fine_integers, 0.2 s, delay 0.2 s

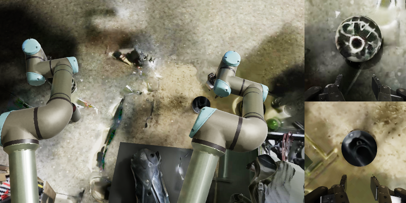R 802 -227 91, -9 8 -99, 72 69 -1, 45. L 772 636 96, 4 4 -100, -99 13 -3, 56. Camera 60 -14 1724, 37 5 -93, 14 -99 0
80180,-22710,9123,-11917,-27849,-597,4508,77246,63615,9639,-20309,23234,128,5576

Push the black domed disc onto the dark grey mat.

80337,-22634,6323,-11930,-27841,-611,4484,77218,63647,9622,-20334,23215,111,5630
